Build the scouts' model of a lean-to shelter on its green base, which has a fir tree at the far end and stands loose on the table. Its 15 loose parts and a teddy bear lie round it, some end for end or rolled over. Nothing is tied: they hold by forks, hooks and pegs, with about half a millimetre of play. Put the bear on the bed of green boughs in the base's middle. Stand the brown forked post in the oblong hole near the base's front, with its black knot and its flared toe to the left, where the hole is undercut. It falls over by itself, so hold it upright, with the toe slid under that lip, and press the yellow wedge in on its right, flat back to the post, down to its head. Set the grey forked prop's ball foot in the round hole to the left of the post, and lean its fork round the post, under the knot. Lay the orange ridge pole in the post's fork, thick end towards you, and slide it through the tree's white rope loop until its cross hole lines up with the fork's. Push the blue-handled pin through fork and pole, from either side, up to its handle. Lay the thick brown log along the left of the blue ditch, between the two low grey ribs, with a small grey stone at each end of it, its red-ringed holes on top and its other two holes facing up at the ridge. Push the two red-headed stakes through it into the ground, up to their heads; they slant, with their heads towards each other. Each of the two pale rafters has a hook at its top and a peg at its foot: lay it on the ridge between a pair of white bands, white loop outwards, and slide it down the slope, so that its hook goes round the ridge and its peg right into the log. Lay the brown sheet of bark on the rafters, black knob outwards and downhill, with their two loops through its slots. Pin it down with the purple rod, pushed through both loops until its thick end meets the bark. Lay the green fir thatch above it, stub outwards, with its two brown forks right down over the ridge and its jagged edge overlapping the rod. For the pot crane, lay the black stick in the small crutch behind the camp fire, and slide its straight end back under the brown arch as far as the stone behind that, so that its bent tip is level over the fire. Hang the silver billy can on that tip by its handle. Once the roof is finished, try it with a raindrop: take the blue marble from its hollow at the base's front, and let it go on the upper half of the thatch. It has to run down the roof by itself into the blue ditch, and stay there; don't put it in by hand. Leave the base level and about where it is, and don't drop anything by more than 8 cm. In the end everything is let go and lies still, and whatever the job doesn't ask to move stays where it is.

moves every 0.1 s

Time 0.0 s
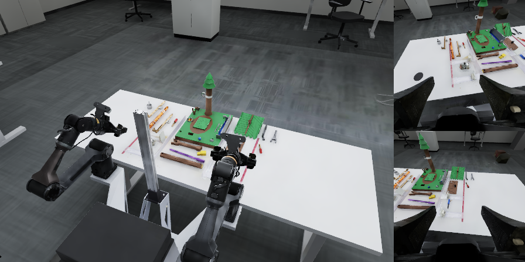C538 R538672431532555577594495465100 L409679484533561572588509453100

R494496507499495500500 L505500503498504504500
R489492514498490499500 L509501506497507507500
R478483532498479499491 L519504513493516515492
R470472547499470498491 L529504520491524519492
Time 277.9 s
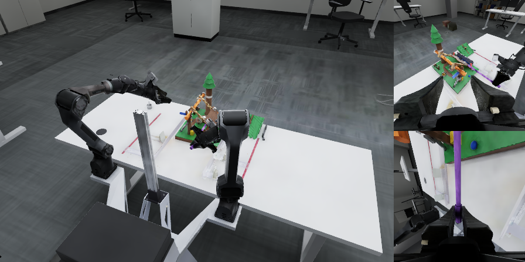C538 R495706483437574525569567475013 L464664521576553537543501410059

R499498501
hold
hold
hold
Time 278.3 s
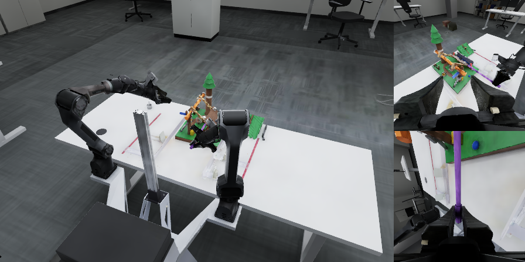C538 R495706483437573525569568475013 L464664521576553537543501410059

hold
R501500503
R502500506
R503499509
R503499510
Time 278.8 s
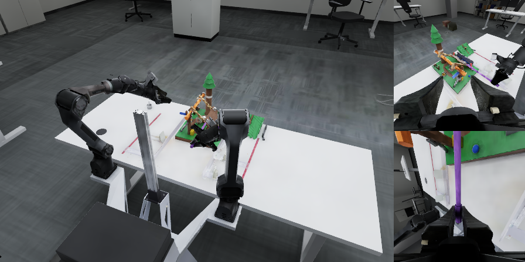C538 R496706485437574525569568476013 L464664521576553537543501410059

R503499510499501500490
R503499509
R502500506
R501500503
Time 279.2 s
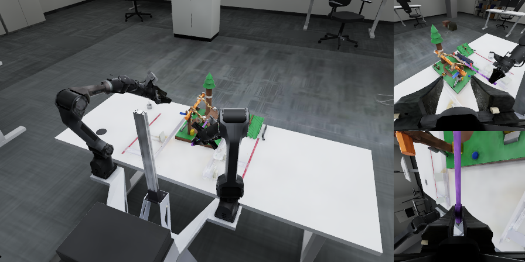C538 R497706488437574525569567475013 L464664521576553537543501410059

hold
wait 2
R501500502
R501500503
R501500503
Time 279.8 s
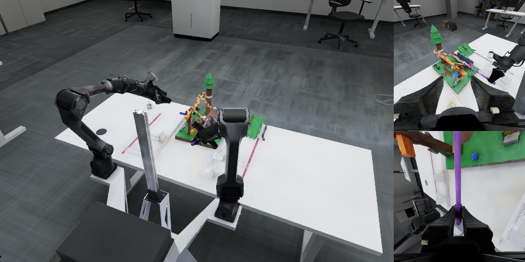C538 R497706488437574525569567474013 L464664521576553537543501410059

R502500504
R502500506
R503500507
R503500507
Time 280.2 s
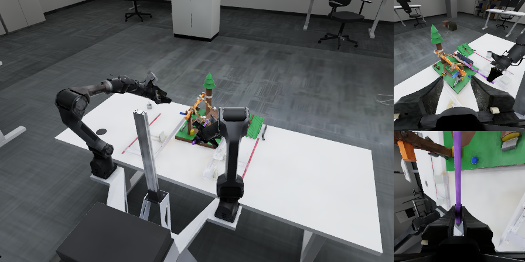C538 R498706490437574525569567474013 L464664521576553537543501410059

R502499504
hold
hold
hold
R502500507
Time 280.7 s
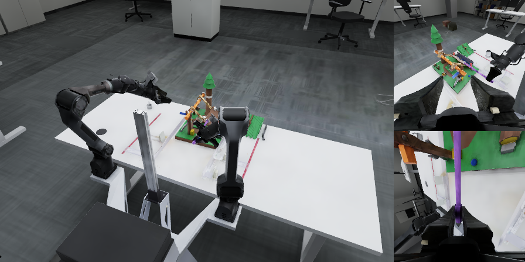C538 R498706491437574525569567474013 L464664521576553537543501410059

R505500513
R507499518
R507499518
R507499518
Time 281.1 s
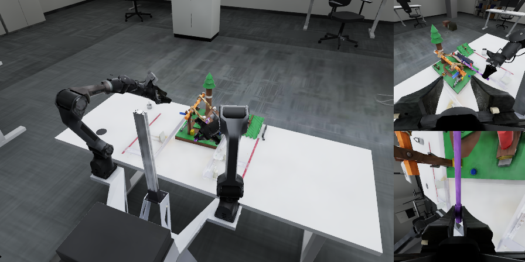C538 R500706497437574525569567474013 L464664521576553537543501410059

R508500518
R508499519
R508499519
R508499519
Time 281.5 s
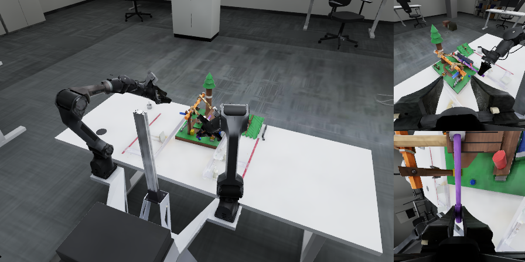C538 R503706503437574525569568474013 L464664521576553537543501410059

R508500519
R508500519
R508499519
R508499518
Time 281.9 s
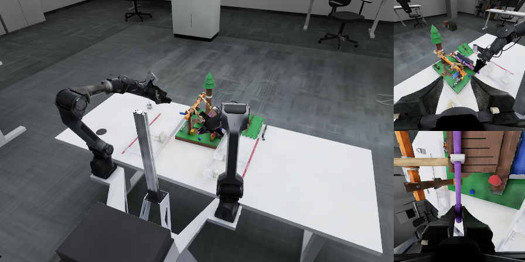C538 R506706510437574525569568474013 L464664521576553537543501410059

R507499518
R507499518
R508500519
R507500518
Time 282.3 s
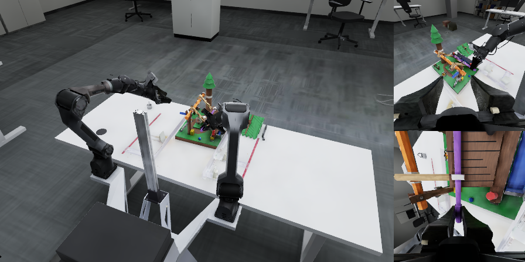C538 R508706516437574524569568474013 L464664521576553537543501410059

R506499516501500499490
R505499512
R503499507
R503499507
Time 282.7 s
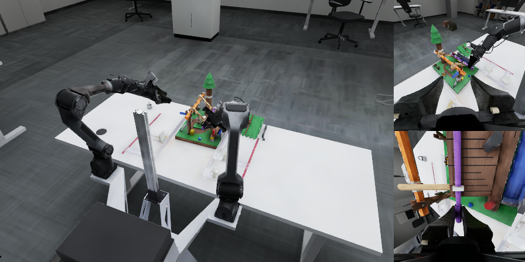C538 R510706520437574524570567474013 L464664521576553537543501410059

R503499507
R503499509
R503499510
R503499508
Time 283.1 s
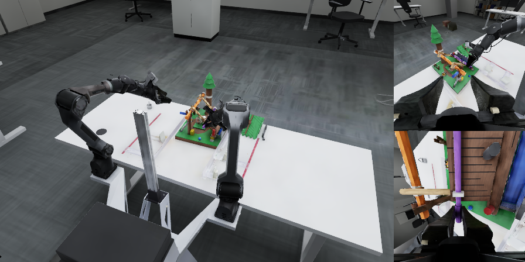C538 R511706523438574525570567475013 L464664521576553537543501410059

R502499505
R501499502
hold
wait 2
R500499500500500500514
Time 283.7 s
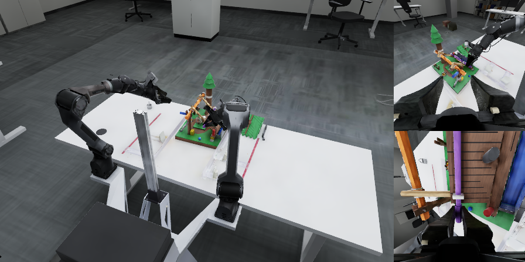C538 R511706523437574524570567475014 L464664521576553537543501410059

hold
R499499500500500500515
R499500500500500500505
R507492497
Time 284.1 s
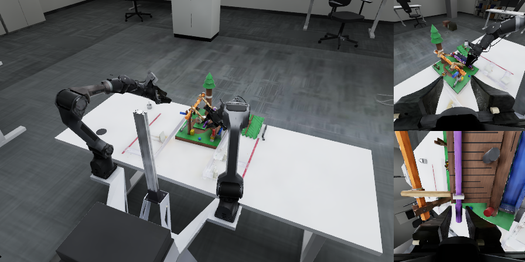C538 R511706523437574524570567475029 L464664521576553537543501410059

R514484494
R523480490498501498500
R528477489497502496500
R531492489490507490500
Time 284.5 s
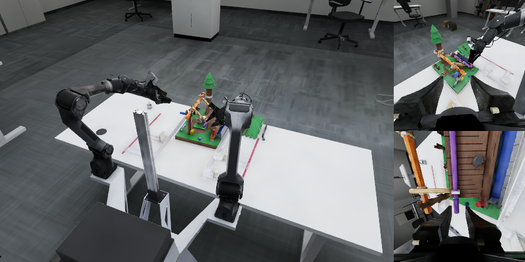C538 R519701521440577523571564471029 L464664521576553537543501410059

R532508489483512484500
R540517491480519478500
R547519493479524474500
R553516500484528471506
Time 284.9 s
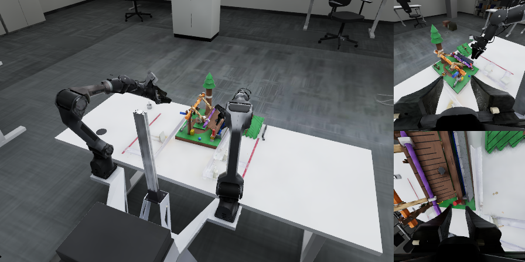C538 R533705517464592514574537445031 L464664521576553537543501410059

R555513505488530469506
R557510511495532469505
R559506517501533468500
R557502525510532468500
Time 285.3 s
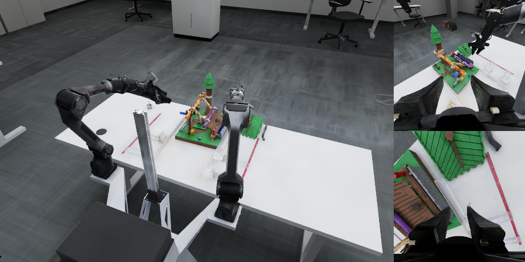C538 R551708519503599511558507419037 L464664521576553537543501410059

R554499531515530469500
R540496540522524472500
R528493546527519474500
R519493545527513480505
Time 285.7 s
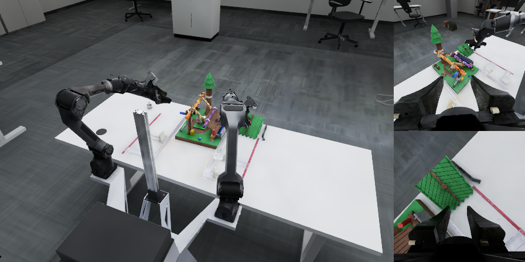C538 R565708529540589524535510407038 L464664521576553537543501410059

R515492543526508485505
R511499533517503491500
R511506525510500495500
R506508516505499498500
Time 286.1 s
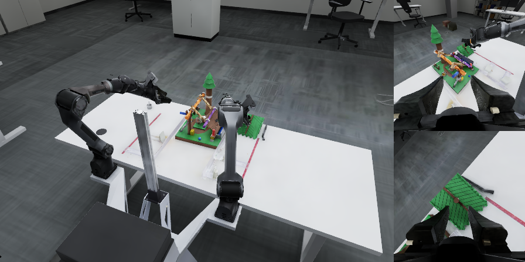C538 R569709539551578536531522408041 L464664521576553537543501410059

R505507510503498499500
R503503507
R501500506
R499499505
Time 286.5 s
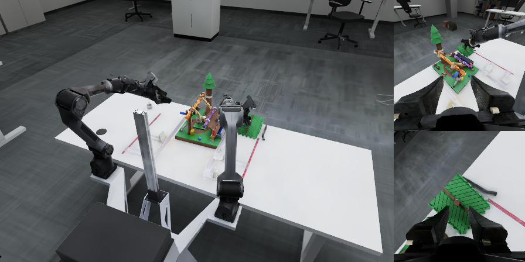C538 R571711540551578537531523408041 L464664521576553537543501410059

R499499504
R499499504
R499499503
hold
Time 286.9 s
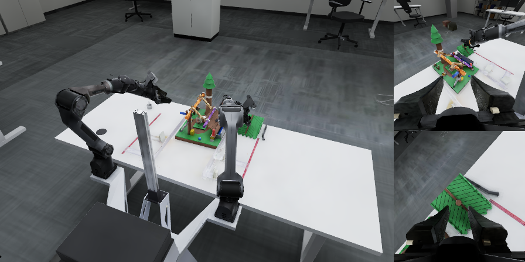C538 R570711541551577538532524409041 L464664521576553537543501410059

hold
hold
hold
R504507503
R508512506
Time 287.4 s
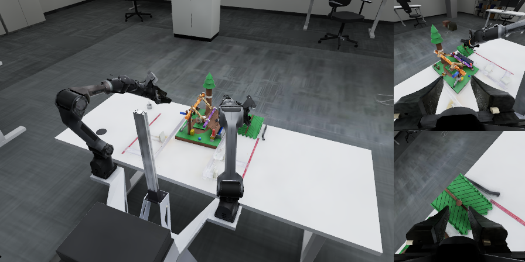C538 R571711541550577539533524409041 L464664521576553537543501410059

R510514508
R509512507
R507509507
R505506506
